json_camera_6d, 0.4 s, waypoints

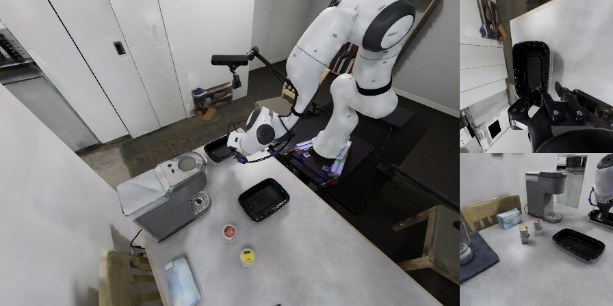R 22 5 889, -29 20 94, 46 89 -5, 33. Camera 746, 0 -66 -75
{"arm": {"position": [0.022, 0.005, 0.889], "rotation": [0.842, -0.413, 0.348, 0.455, 0.889, -0.046], "gripper": 0.033}}

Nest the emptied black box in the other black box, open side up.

{"arm": {"position": [0.015, 0.013, 0.914], "rotation": [0.843, -0.411, 0.348, 0.454, 0.890, -0.048], "gripper": 0.033}}
